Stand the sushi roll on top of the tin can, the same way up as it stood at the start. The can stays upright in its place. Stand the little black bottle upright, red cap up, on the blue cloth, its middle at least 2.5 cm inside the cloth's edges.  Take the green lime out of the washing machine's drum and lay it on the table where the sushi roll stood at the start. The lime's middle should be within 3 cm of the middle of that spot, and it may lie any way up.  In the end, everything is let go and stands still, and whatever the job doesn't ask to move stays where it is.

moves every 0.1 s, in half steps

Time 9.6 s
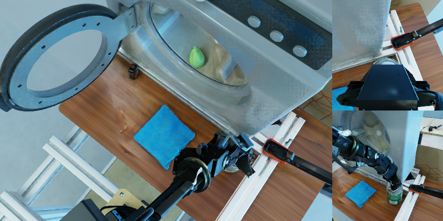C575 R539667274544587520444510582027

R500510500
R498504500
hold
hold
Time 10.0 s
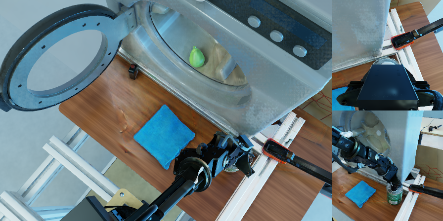C575 R539667274544588520444510582027

R498500500502502500524
R498500500502502500524
R498500502500500500516
hold
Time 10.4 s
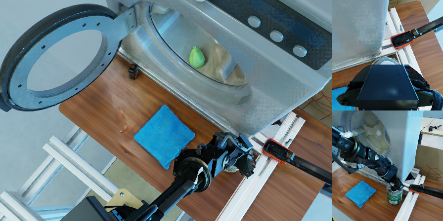C575 R539668273544588520444509583049

hold
hold
hold
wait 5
R485472494
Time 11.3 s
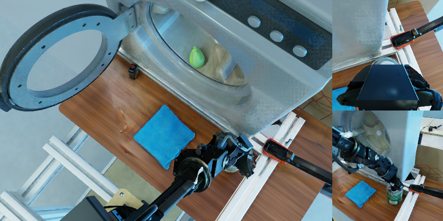C575 R539667273544588519446509583049

R470442487
R450442503512488501500
R436460525524476501500
R452484519516480502500
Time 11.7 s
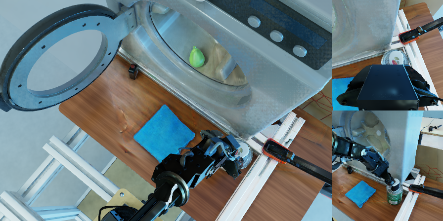C575 R530659274540587529441501581049

R457498527518480498500
R448510540524474495500
R441522547525470493496
R443530547523472491500
